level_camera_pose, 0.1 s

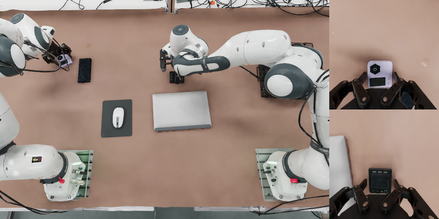R 61 1013 546, 0 99 -10, 0 10 99, 88. L -614 1015 662, 9 99 5, 88 -11 47, 88. Camera 1022, -1 95 32, 100 1 0
R515753386500599490500510599088 L347754415509599505588489547088

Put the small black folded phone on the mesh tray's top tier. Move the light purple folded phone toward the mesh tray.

R515753386500599490500510599084 L347754415509599505588489547084
